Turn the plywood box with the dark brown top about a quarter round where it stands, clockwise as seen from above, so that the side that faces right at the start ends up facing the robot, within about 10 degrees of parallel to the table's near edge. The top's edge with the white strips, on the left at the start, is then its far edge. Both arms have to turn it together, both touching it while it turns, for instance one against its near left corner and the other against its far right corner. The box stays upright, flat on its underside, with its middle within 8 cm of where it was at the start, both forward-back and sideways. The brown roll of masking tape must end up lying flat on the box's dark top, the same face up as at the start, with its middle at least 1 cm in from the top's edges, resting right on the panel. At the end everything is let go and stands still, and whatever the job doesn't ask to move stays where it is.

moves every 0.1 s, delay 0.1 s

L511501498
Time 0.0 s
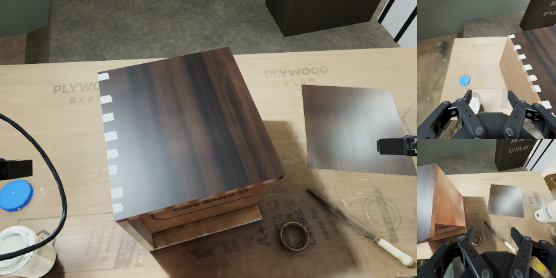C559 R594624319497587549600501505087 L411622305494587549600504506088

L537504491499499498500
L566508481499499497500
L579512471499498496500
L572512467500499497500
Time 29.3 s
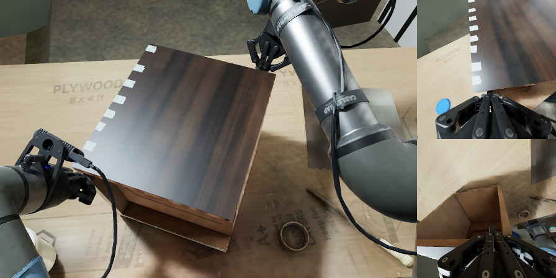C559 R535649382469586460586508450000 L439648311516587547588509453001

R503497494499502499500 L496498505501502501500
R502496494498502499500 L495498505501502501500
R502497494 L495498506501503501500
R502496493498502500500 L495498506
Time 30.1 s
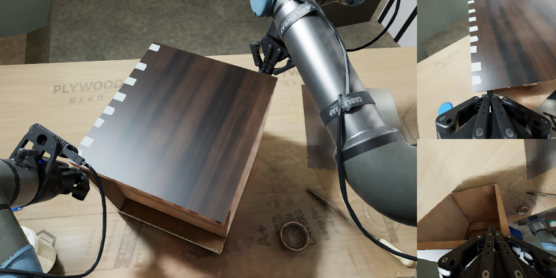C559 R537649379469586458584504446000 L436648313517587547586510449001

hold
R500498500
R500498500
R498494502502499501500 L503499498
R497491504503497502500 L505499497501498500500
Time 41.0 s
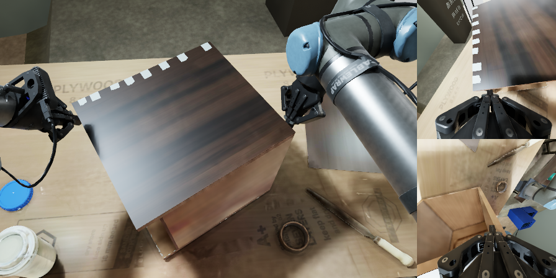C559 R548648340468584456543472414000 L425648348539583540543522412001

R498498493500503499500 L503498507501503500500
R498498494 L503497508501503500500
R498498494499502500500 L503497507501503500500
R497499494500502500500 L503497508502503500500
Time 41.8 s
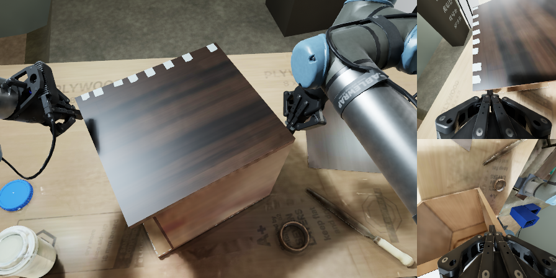C559 R548648337467584458538471412000 L426648352541583539538523410001

R498499495 L503497505
R498499495500502500500 L502497505501502500500
R498499496 L502498504
R497499496 L502498505501502500500
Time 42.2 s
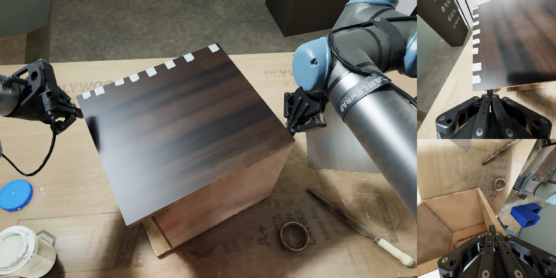C559 R548648336466585459536471411000 L426648353541583538536523410001

R497499497499501500500 L502498504
R498499496 L503498504501502500500
R498499496500502500500 L503498504
R498499496 L503498505501502500500
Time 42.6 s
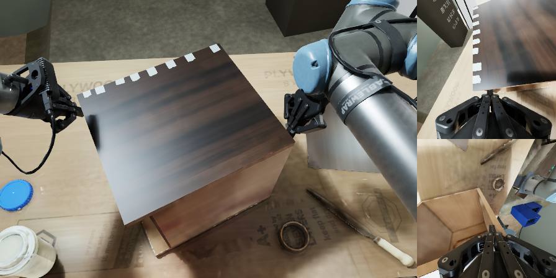C559 R548648335466584459534470411000 L426648354541583537535524409001

R498499496 L502498504
R498499497 L502498503
R498499497500501500500 L502498503501501500500
R498499497 L502498504
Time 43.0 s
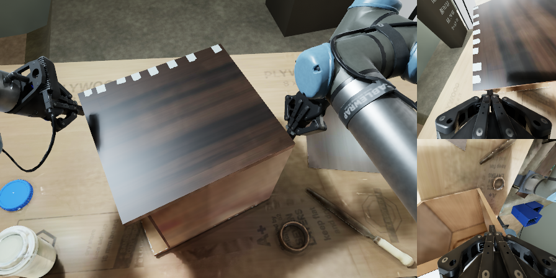C559 R548648334465585460533471410000 L426648355542583537534524409001

R497499496 L503498505501502501500
R497499496500501500500 L503498505
R498499497 L502498504
R498499498 L502498502
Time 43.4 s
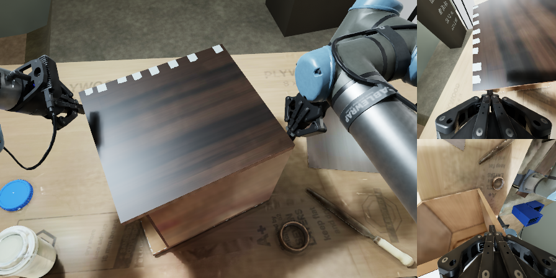C559 R548648333465585460532471410000 L427648356542583537532524408001

R498499499 L502498502
R498499499 L502498501
R498499499 L502498501
R498499499 L502498501
R498499499 L502498501
R498499499 L502498501
R498499499 L502498501
R498499499 L502498501
R498499499 L502498501
R498499499 L502498501
R498499499 L502498501
R498499499 L502498501
R498499497500501501500 L502498503501502500500
R497499495 L503498506
R497499493500503500500 L503498507501503500500
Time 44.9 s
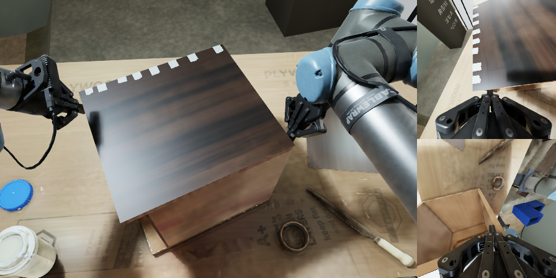C559 R547648332464585461531471409000 L427648357542583536531525408001

R497499494 L504498507501503500500
R497499493500503500500 L503497507501503500500
R497499494 L504497507501503500500
R497499493500503500500 L504497507501503500500
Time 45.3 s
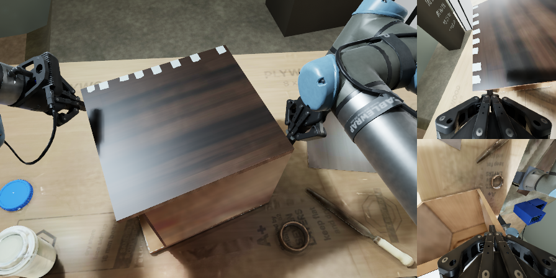C559 R547648330464585462528471408000 L427648358543583535528525407001

R497499494 L504498507501503500500
R497499493500503500500 L504498507501503500500
R497499494500502501500 L504498507501503500500
R496499493500503501500 L504498507501503500500
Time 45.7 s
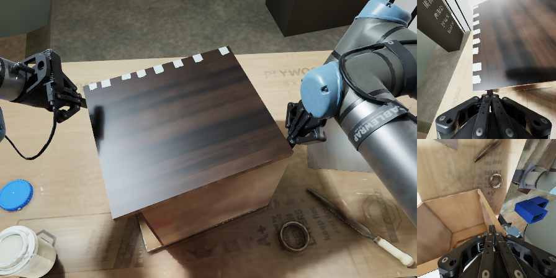C559 R547648328463585463525471407000 L428648361544583534525526407001

R496498494500503501500 L504498507
R496498494 L504498507501503500500
R496499494500502501500 L504498507501503500500
R496499494501502501500 L504498507501503500500
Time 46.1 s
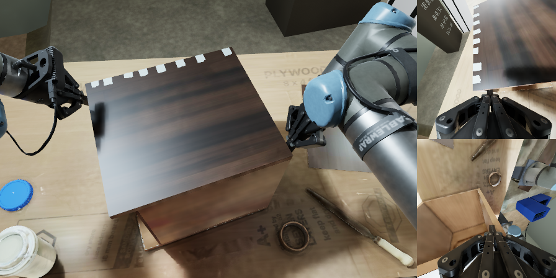C559 R546648327461585465521471407000 L428648363544583534522526406001

R496499493501503500500 L504498507501503500500
R496499494500503500500 L504498507501503500500
R496499494500503501500 L504498507501503500500
R497499494500503501500 L505498507501503500500
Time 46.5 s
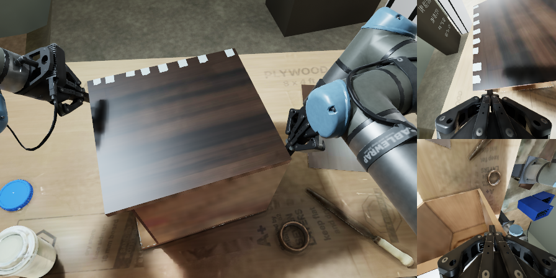C559 R545648324460585467518472406000 L429648365545583533519527406001

R497499494 L505498507501503500500
R497499494501503501500 L505498507501503500500
R496499494 L504498506501503500500
R496499493501503501500 L505498506501503501500
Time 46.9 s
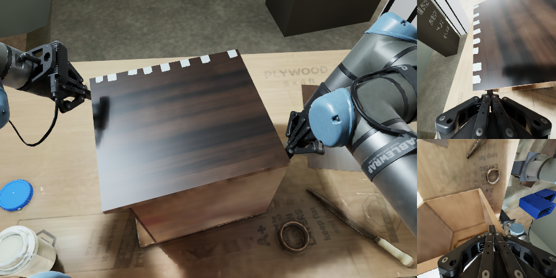C559 R545648323458585469515473405000 L430647367546583532516527405001

R496499494500502501500 L504498506
R496499494500503501500 L505498507501503500500
R495499494500503501500 L505498507501503500500
R495499494500503501500 L505498507501503500500
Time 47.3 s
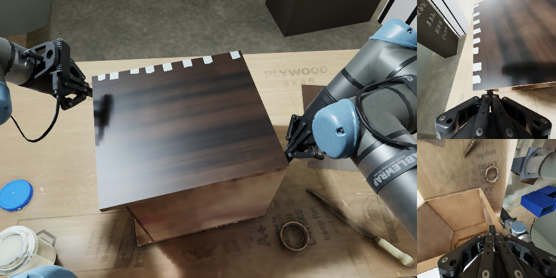C559 R544648320456585472511473404000 L431647369547583530512528405001

R496499494501503501500 L505498507501503500500
R496499494 L505498507501503500500
R496499494501503501500 L505498507501503500500
R495499495500503502500 L505498506500503500500
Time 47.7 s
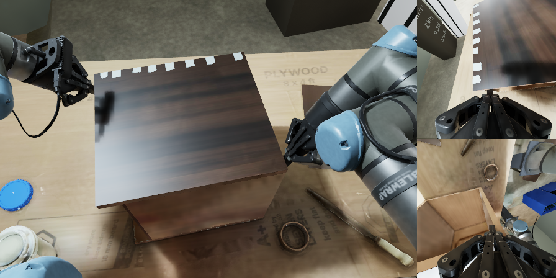C559 R543648319455585474508474404000 L431647371547583530509529405001

R495499494500503502500 L505498506500503500500
R495499494501502502500 L505498506500503500500
R495499494501502501500 L506498506501503501500
R495498494501503502500 L506499507501503501500
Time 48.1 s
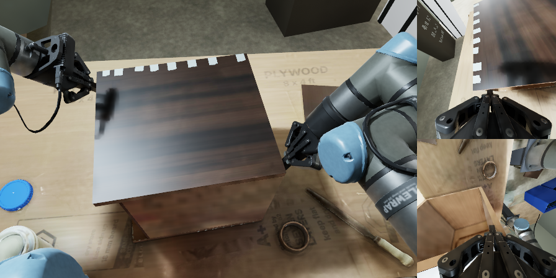C559 R542648317452585476505475403000 L432647373547584528506528404001

R495498494500503502500 L506499507501503500500
R495498494501503502500 L506498507501503500500
R495499495501503501500 L505498506501503500500
R495499495501503502500 L505498506501503500500
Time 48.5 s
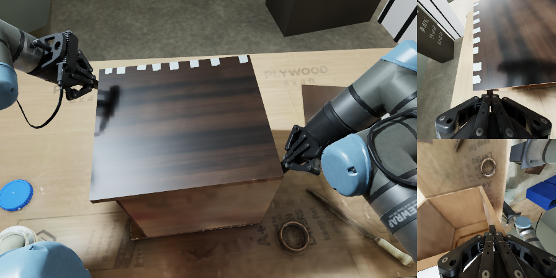C559 R541648315450584479501476403000 L433647375548584527503529404001

R495499495501503502500 L505498506500503500500
R495499494501502502500 L506498506500503500500
R496499494501502502500 L506498506500503501500
R503498497 L499497504
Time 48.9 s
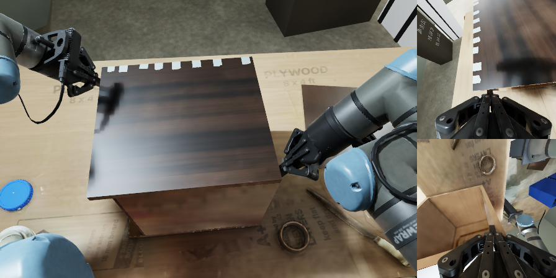C559 R540648313448584482498477403000 L434647376548584525499529404001

R509497499 L492496502
R513497501 L487496500
R510491501 L490493499
R506487500 L494488500
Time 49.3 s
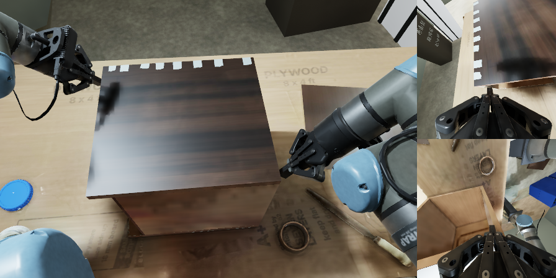C559 R543647313447583482497478403000 L432646377548584524498529404001

R504483500 L496484500
R504484500 L495484500
R504483501 L495484500
R503489500 L497488501
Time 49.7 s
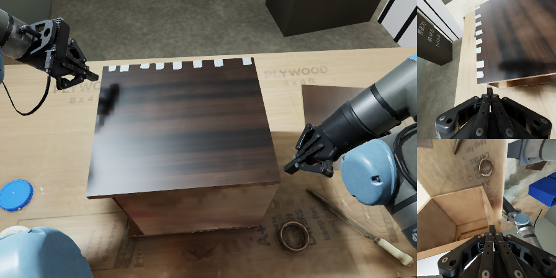C559 R545641313447583482497478403000 L430641377548584524498529404001

R502488500500500500540 L498488500501500500540
R501487500500500500540 L498488500500500500540
R501483501500500500540 L498483500500500500540
R501484500500500500527 L499482501500500500540
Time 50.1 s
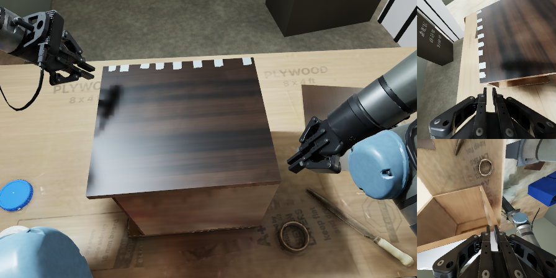C559 R545637313447583482497478403019 L429636377548584525498529404023

R502484500500500500514 L499484500500500500540
R501484500 L498484500500500500540
R501486501 L498487500500500500532
R500492501 L498493501500500500519
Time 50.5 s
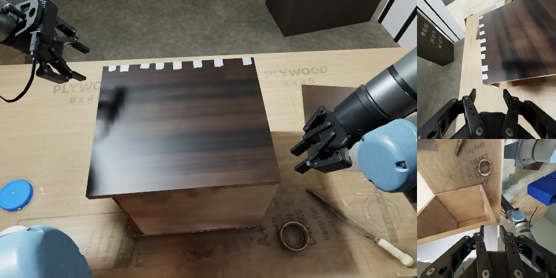C559 R546631313447583483497478403040 L429630376548584525498529404076

L499498501500500500505
hold
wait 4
R506519499500501496500
R521560496502504486500
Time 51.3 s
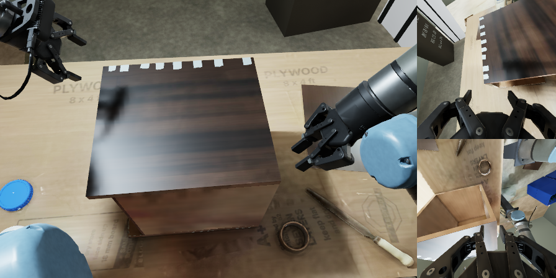C559 R546630313447583483497478403040 L429629377548584525498529404088

R536595492505506478500
R535585491506505480500
R519543494503503490500
R505510498
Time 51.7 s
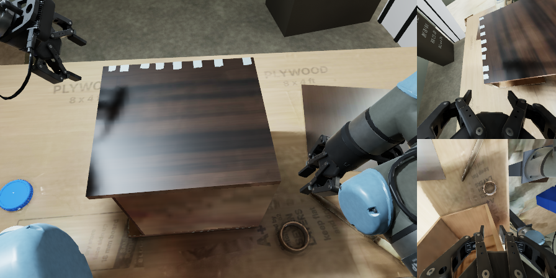C559 R557659311467594490487485402040 L429629377548584525498529404088

hold
hold
hold
R501508501501500499500
R503531502501501495500
